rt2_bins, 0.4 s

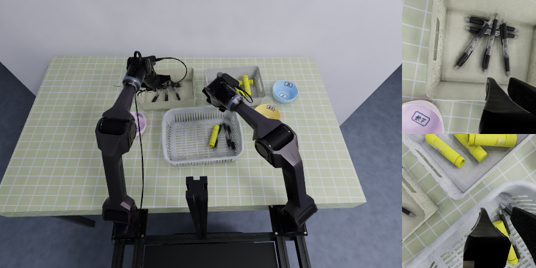R 429 -49 118, 34 -11 -94, -60 -79 -12, 35. L 516 214 128, 34 -7 -94, 15 -98 12, 21. Camera -138 14 894, 48 2 -87, 0 -100 -2

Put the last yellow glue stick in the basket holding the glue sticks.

0 91 142 126 99 136 176 163 128 128 128 128 128 128 200
